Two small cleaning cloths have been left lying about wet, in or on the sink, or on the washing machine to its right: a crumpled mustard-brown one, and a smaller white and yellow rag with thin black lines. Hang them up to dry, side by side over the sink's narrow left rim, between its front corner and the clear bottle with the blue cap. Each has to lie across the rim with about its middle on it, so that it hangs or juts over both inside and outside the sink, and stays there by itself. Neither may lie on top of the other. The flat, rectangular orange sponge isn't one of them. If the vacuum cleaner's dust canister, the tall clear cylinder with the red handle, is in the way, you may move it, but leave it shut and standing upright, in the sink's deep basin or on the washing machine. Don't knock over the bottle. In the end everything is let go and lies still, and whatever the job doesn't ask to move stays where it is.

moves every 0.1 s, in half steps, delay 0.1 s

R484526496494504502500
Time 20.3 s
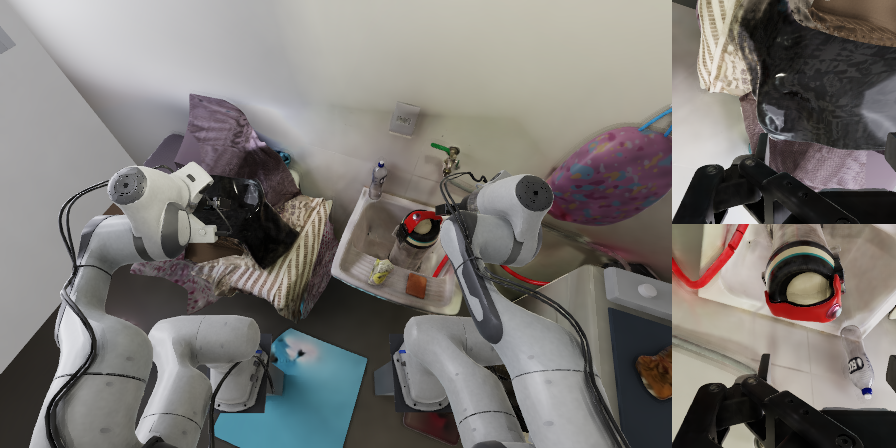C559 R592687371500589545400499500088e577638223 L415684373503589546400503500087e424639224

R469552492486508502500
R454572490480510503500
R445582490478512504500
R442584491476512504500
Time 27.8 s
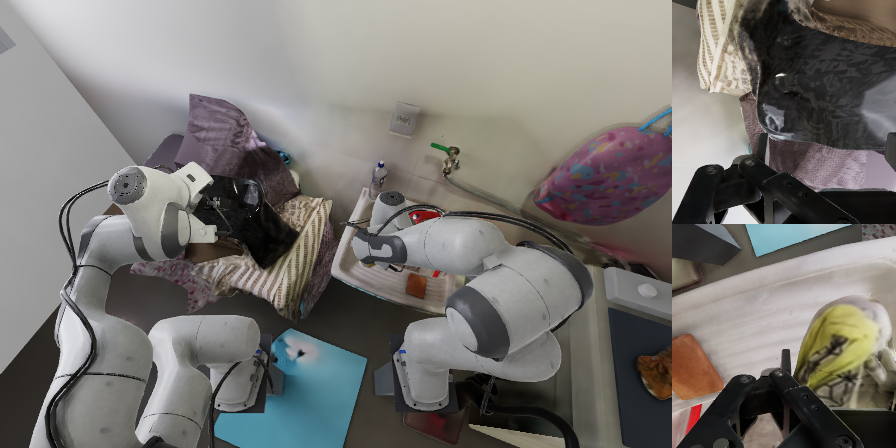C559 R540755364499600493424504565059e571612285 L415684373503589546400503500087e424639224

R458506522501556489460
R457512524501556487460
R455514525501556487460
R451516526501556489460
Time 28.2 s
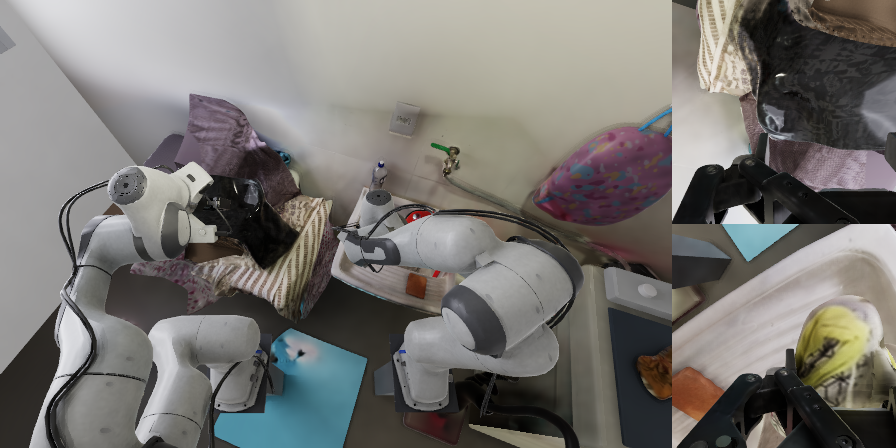C559 R534754367503600495445505583054e569612287 L415684373503589546400503500087e424639224

R449516526501556489490
R449516526502556491490
R449514526500558492490
R449514524499558490490
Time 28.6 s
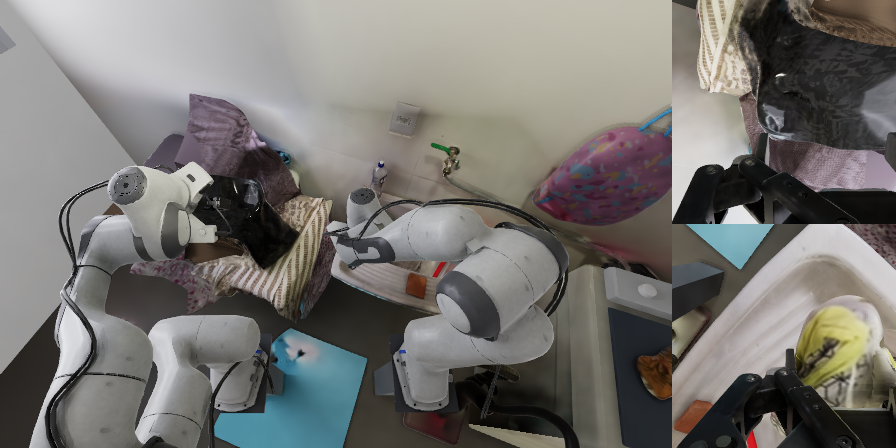C559 R528755370507600497470505595054e568613294 L415684373503589546400503500087e424639224

R449514524499556490490
R447514525499556490490
R446516523499556490490
R448516521499556490490
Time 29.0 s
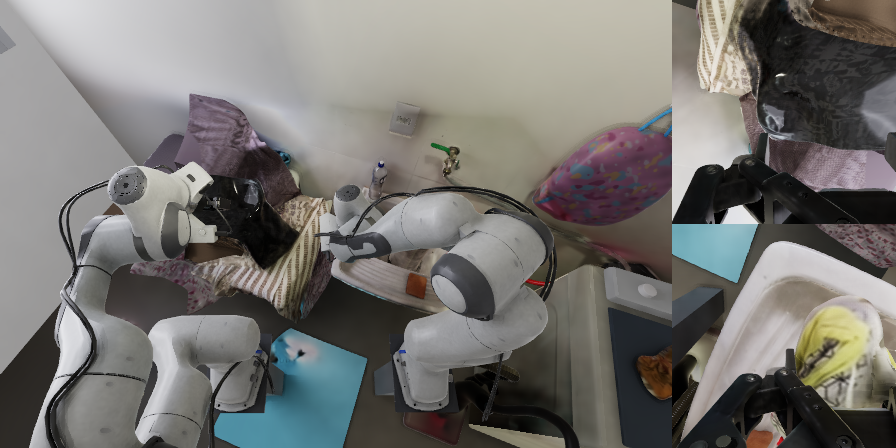C559 R522757374512599498497503600054e567615302 L415684373503589546400503500087e424639224

R447518517499556490490
R452518513499556490490
R456520514499556488490
R466526511500542492490
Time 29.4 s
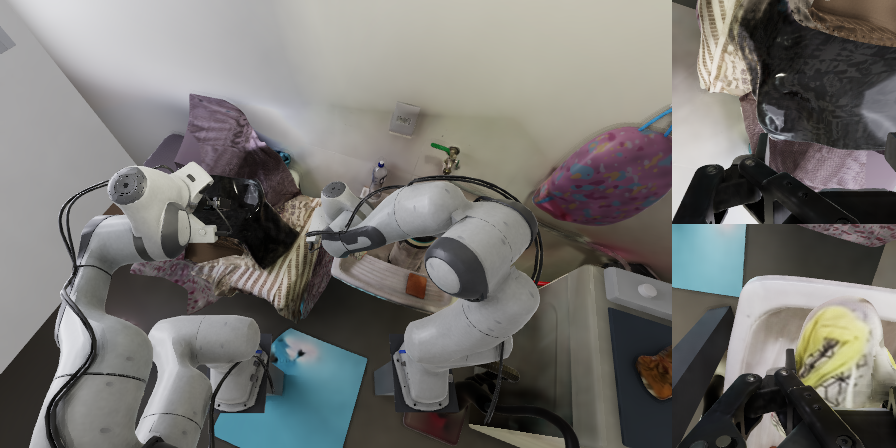C559 R515758377515599496524500597054e566617311 L415684373503589546400503500087e424639224

R472530510498526494490
R479530506497514497490
R483526505497510497490
R485524504497508497490e477516521
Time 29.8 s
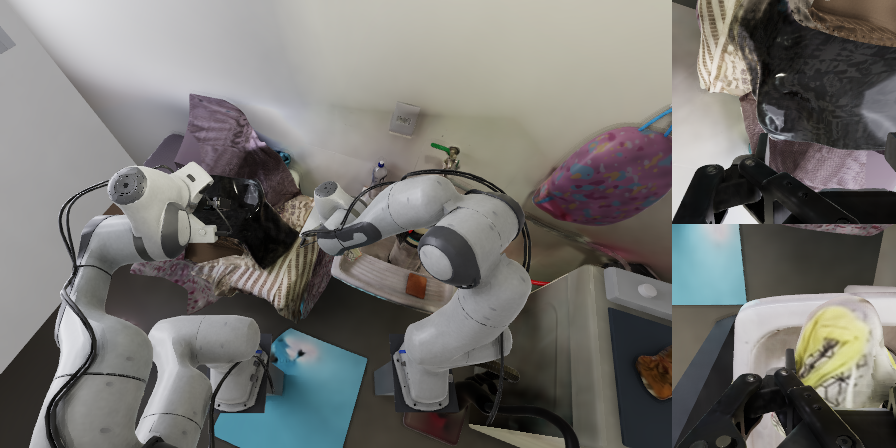C559 R512762378517598494537499593054e564620317 L415684373503589546400503500087e424639224

R482522503498506499490e473514516
R480520501
R479516498498506501490
R481512497497506503490
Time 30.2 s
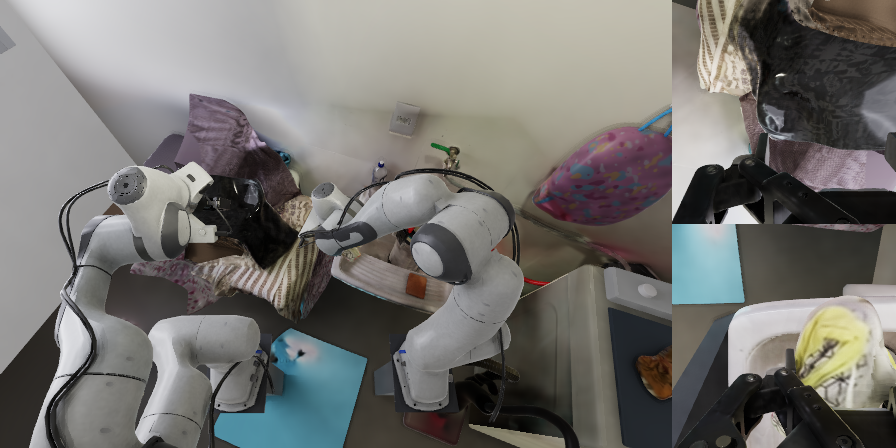C559 R512764379519598494537498593054e562622319 L415684373503589546400503500087e424639224

R483508498497506503490
R485506498497506503490
R484504496497504503490
R484504496
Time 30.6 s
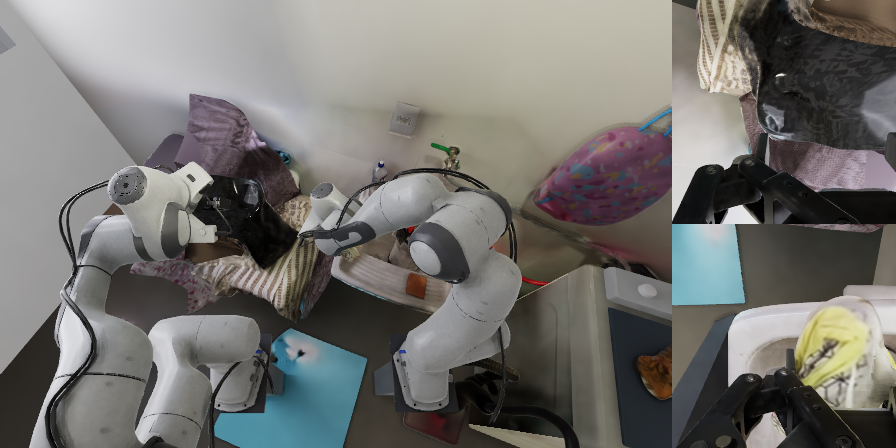C559 R511765380519598494538498592054e561622320 L415684373503589546400503500087e424639224

R486504495
R491502496
R495502497
hold
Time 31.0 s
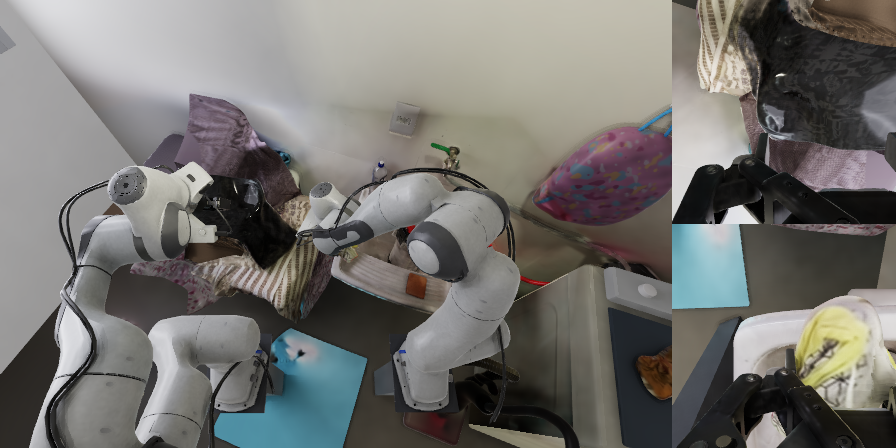C559 R510766379518598492539500592054e561623320 L415684373503589546400503500087e424639224

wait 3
R508512498
R511524495
R515532494
R514532496
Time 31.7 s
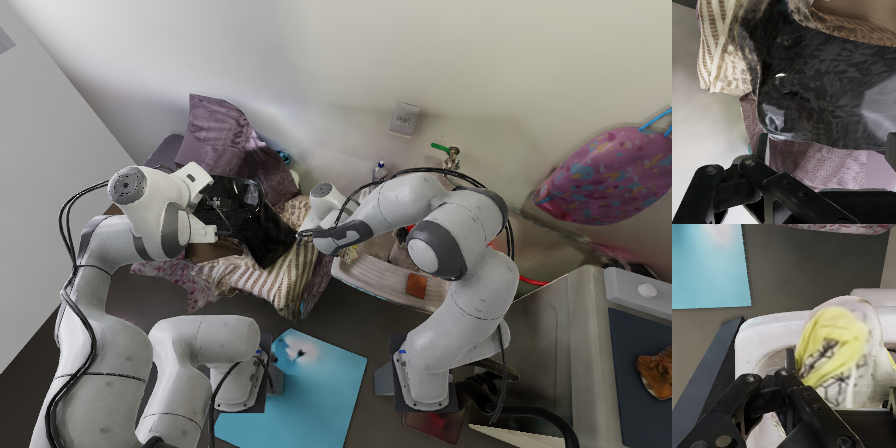C559 R510767379518598491540501592053e561623321 L415684373503589546400503500087e424639224

R510530499e481504499
R508526500e478504496
R506524498
R501522496
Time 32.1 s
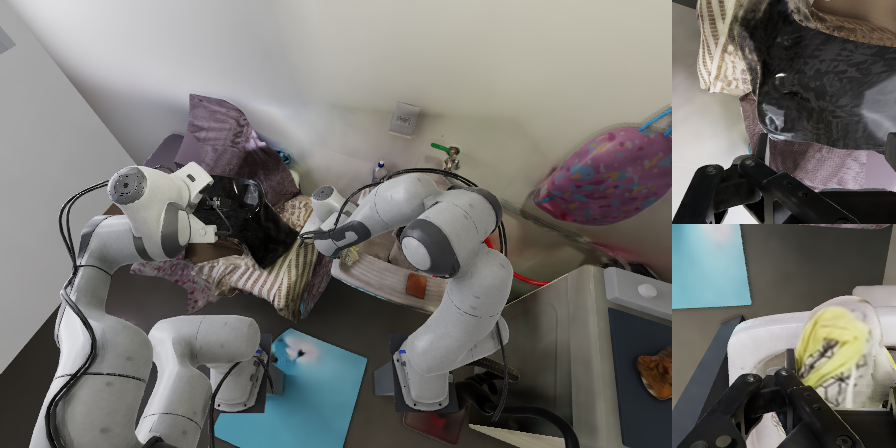C559 R511771379519598491541501591053e558625323 L415684373503589546400503500087e424639224

R503522497
R504520499e482502495
R504514499503498503514e485500492
R501508498503498503509
